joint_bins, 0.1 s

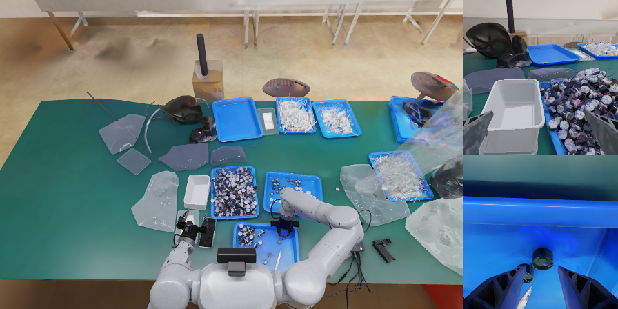R joints -7 -43 -35 -86 168 52 -57, 288 -240 27, -43 0 -91, -1 -100 0, 28. L joints 139 -65 -91 -135 -20 9 8, 350 189 187, 95 -16 -26, -16 -99 2, 83. Camera -105 2 1368, 56 2 -83, 1 -100 -1

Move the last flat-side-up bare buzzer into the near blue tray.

136 133 129 119 129 126 125 81 128 128 128 128 128 128 128 255
